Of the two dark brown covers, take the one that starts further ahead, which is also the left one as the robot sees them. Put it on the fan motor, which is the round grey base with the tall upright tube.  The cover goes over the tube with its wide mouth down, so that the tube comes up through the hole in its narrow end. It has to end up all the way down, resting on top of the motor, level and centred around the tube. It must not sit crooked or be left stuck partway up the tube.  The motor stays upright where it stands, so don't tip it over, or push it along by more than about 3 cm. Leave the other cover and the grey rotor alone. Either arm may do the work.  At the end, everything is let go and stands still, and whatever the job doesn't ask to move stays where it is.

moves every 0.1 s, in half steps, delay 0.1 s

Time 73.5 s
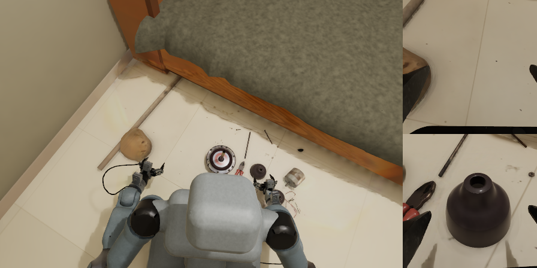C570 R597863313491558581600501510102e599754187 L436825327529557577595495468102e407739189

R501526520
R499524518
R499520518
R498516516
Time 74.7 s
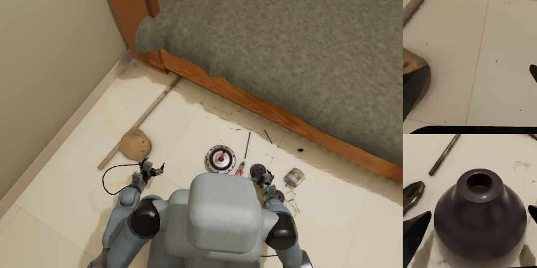C570 R596872322492558581600501509097e597763196 L436825327529557577595495468102e407739189

R500500500500500500460
R500500500500500500460
R500500500500500500460
hold
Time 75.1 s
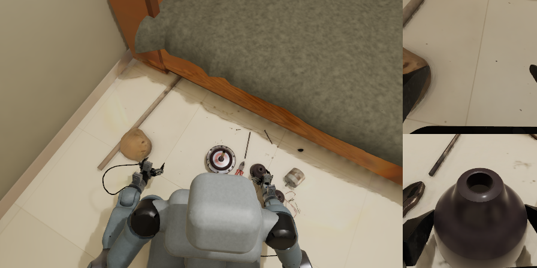C570 R596873322492558581600501509092e596763196 L436825327529557577595495468102e407739189

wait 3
R500482500
R500464500
R496434503
R489412506
R467400513502494502490
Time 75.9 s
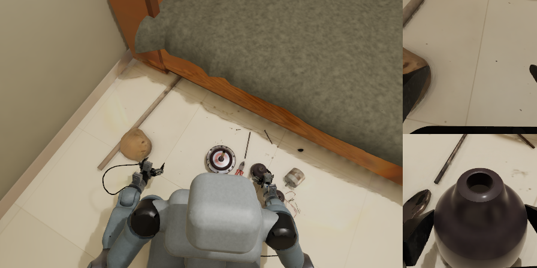C570 R595864321492559581600501509092e598759193 L436825327529557577595495468102e407739189

R452396517502486502490
R444398520504482499490
R440400519504482499490
R438402517502482500490
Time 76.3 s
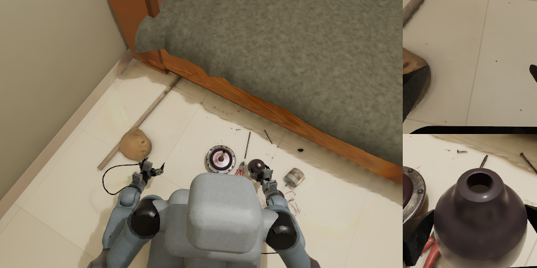C570 R586845324485558580598501518092e604751188 L436825327529557577595495468102e407739189

R438400519502482500490
R436400521502480502490
R434402520502480502490
R430408520502482500490
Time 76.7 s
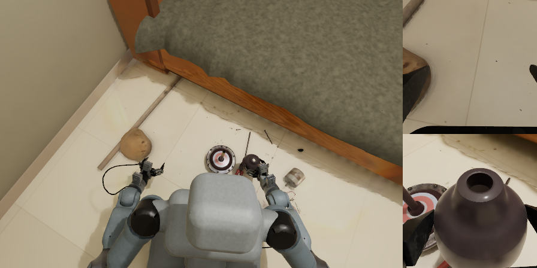C570 R573827328474558577595501531092e610746188 L436825327529557577595495468102e407739189

R422412521502482502490
R413422527502480502490
R405430528502480502490
R411448525504482501490
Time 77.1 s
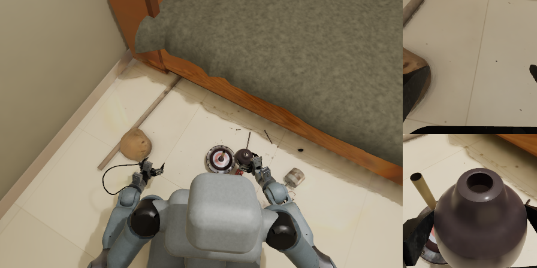C570 R556811332463559572590502544092e614748194 L436825327529557577595495468102e407739189

R423464523504486501490
R434478518500488502490
R456480514502492502490e518512540
R464486513502494500490e520506538
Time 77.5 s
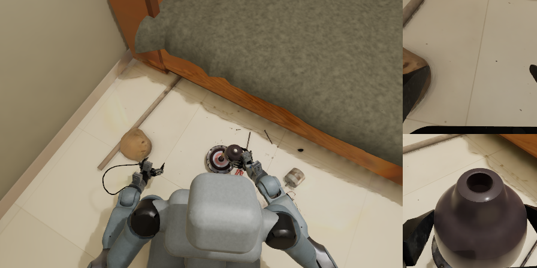C570 R544807336458558570586502551092e615753201 L436825327529557577595495468102e407739189

R463494509500494500490
R463494509500494502490
R473496508502494500490
R479498507e516500528
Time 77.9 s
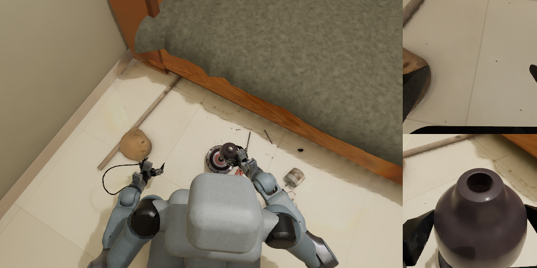C570 R537805338455558568584501555092e617755208 L436825327529557577595495468102e407739189

R482498505e518496528
R484498504500496500490
R484498502
R486500504
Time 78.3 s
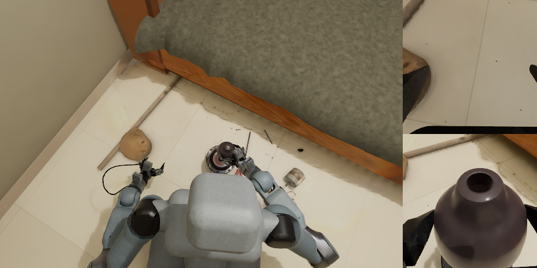C570 R533805339453557567583501556092e619756212 L436825327529557577595495468102e407739189

R486500504500498500490e514498524
R492500503e517492520
hold
hold
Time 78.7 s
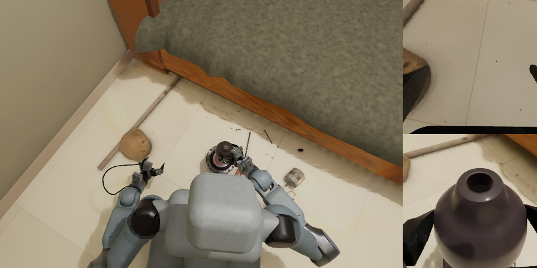C570 R531805339453558567582501557092e620756215 L436825327529557577595495468102e407739189

hold
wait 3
R500522502
R498544502
R500566498
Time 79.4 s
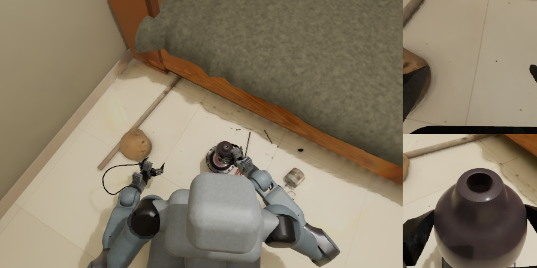C570 R531807340453557567582501557092e620756216 L436825327529557577595495468102e407739189

R498572498e497506510
R500552498e502502512
R500548498
R500554500
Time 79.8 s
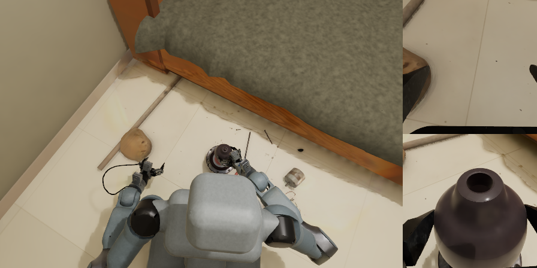C570 R531819340453557567582501557092e619758217 L436825327529557577595495468102e407739189

R500556498
R500544498
R498536498
R498538498
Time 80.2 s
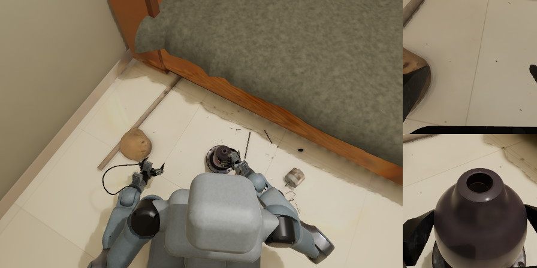C570 R532828340453557567582501557092e617760217 L436825327529557577595495468102e407739189

R498556498
R498570500
R499554496
R500552498
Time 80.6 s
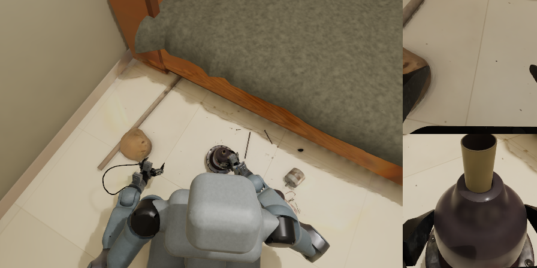C570 R531839339453557567582501557092e614763218 L436825327529557577595495468102e407739189

R496552501
R499556496
R500540498
R498532500
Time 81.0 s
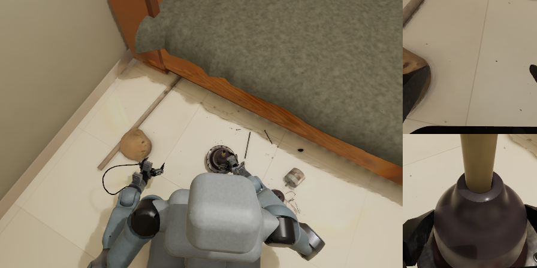C570 R532849339453557567582501557092e611765220 L436825327529557577595495468102e407739189

R496526501
R498524498
R498520498
R496518499
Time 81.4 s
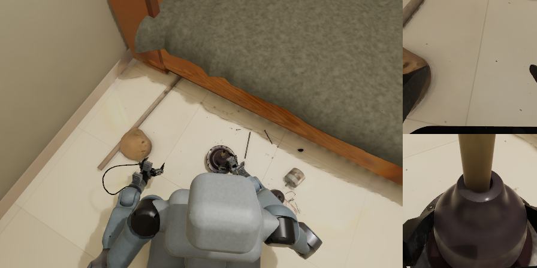C570 R532854340453558567582501557092e609767221 L436825327529557577595495468102e407739189

R496514499
R496512499
R496512501
R496512501
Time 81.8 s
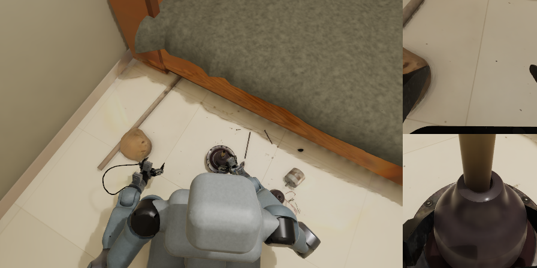C570 R532857339453558567582501557092e608768221 L436825327529557577595495468102e407739189

R496508499
R496502499
R496502499
R496502499
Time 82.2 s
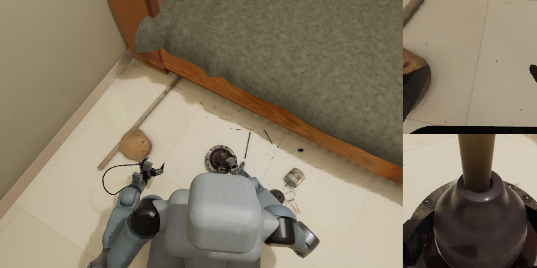C570 R532858340453557567582501557092e608768221 L436825327529557577595495468102e407739189

R496502499
R497502496
R498502498
hold
R500502498498498500514
R500500498500500500510
R502500500500500500508
hold
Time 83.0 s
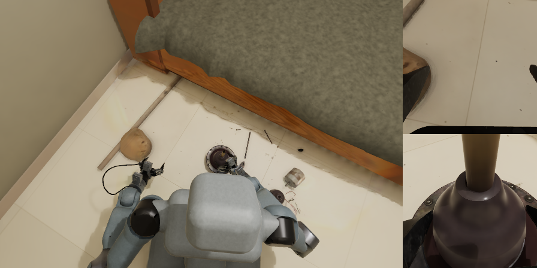C570 R531858340453558567582501557099e608768222 L436825327529557577595495468102e407739189

hold
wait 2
R502490498
R505482495
R510464484
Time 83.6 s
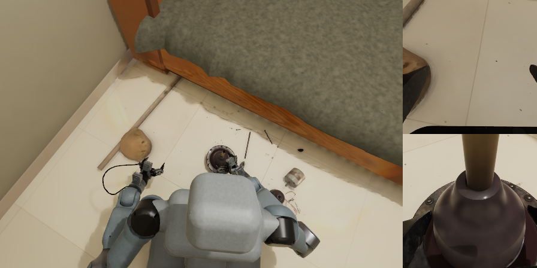C570 R531857339452558566582501558101e609767221 L436825327529557577595495468102e407739189

R517454475
R525442462
R531436451
R533446449
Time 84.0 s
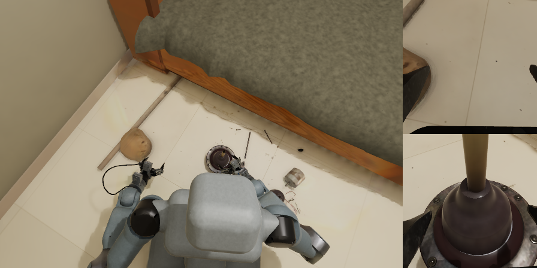C570 R536848333452558566582501558101e615761216 L436825327529557577595495468102e407739189

R529454451
R516474471
R501490490
R498496500
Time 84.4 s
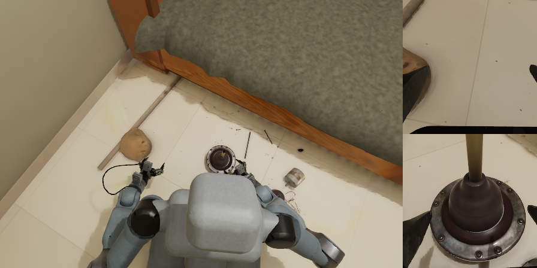C570 R541841325452558566581501558101e622751211 L436825327529557577595495468102e407739189

hold
hold
hold
hold
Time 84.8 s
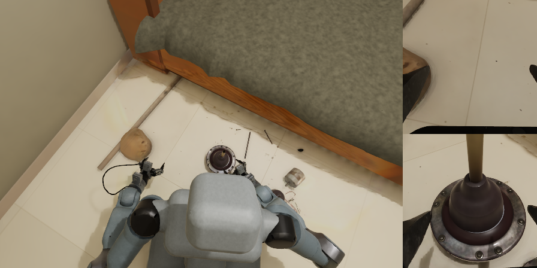C570 R541841325452558566582501558101e622751211 L436825327529557577595495468102e407739189

hold
hold
hold
hold
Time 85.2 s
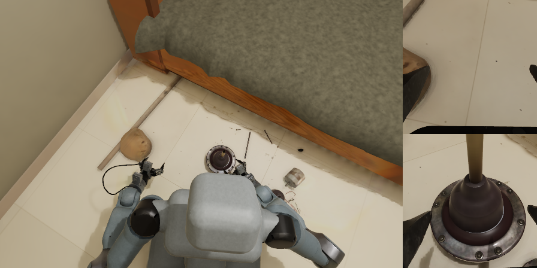C570 R541841325452558566582501558101e622751211 L436825327529557577595495468102e407739189

hold
hold
hold
hold
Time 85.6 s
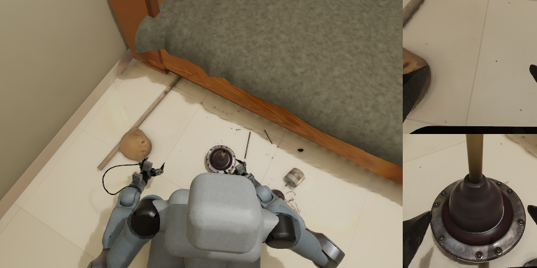C570 R541841325452558566582501558101e622751211 L436825327529557577595495468102e407739189

done
